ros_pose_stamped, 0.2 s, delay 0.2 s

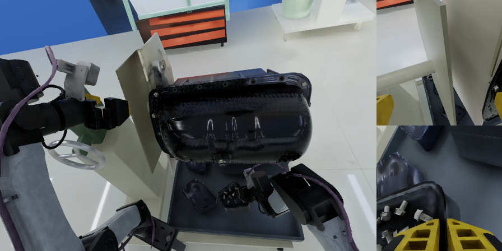R 316 63 214, 27 64 -72, 68 -66 -33, 7. L 193 360 833, 83 2 -56, 2 -100 1, 94. Camera -13 -15 1122, 51 40 -76, 40 -89 -20
right_pose: {position: {x: 0.3165, y: 0.0632, z: 0.2144}, orientation: {x: -0.875, y: -0.306, z: -0.254, w: 0.277}}
right_gripper: {position: 0.0065}
left_pose: {position: {x: 0.1931, y: 0.3599, z: 0.8326}, orientation: {x: -0.882, y: -0.011, z: -0.472, w: 0.003}}
left_gripper: {position: 0.0944}

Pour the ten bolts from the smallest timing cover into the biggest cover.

right_pose: {position: {x: 0.3310, y: 0.1328, z: 0.2292}, orientation: {x: -0.865, y: -0.354, z: -0.263, w: 0.240}}
right_gripper: {position: 0.0000}
left_pose: {position: {x: 0.1931, y: 0.3599, z: 0.8327}, orientation: {x: -0.882, y: -0.011, z: -0.472, w: 0.003}}
